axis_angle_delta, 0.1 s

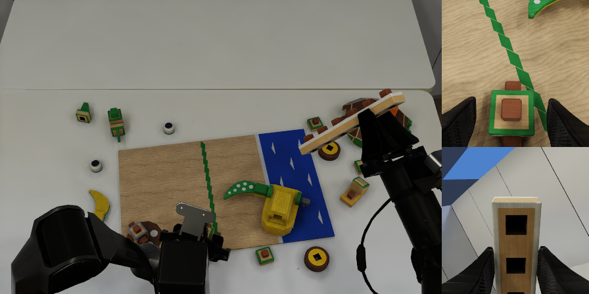R 270 -232 455, 84 41 35, 54 -71 -46, 31. L 273 33 32, 68 -18 -71, -25 -97 0, 55. Camera -239 -34 1082, 58 3 -82, 6 -100 0

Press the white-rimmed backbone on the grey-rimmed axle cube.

right position: 2.1 -1.2 1.2; rotation: 0.77 0.15 -0.62 4.4; gripper: 0.0
left position: -0.4 0.3 0.9; rotation: -0.63 -0.05 0.78 0.4; gripper: 5.5
